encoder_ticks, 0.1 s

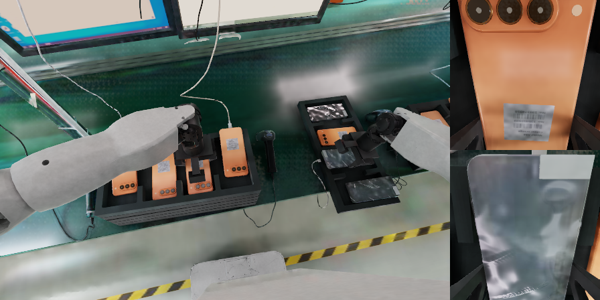R joints -7 -62 31 89 15 -8 67, 449 -445 49, -3 18 -98, 100 2 -2, 75. L joints 58 44 -86 -106 -32 -24 80, 467 102 160, -2 2 -100, -2 100 2, 75. Torso joints -205. Base. Head -9 63. Camera 168 49 803, 45 -6 -89, -15 -99 -1
1971,1342,2404,3059,2222,1954,2815,75,2708,2552,1071,837,1689,1771,2955,75,-205,0,0,2048,1950,2766

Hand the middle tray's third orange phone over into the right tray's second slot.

1976,1320,2391,3090,2206,1938,2829,35,2724,2562,1083,814,1719,1772,2978,35,-205,0,0,2048,1950,2766
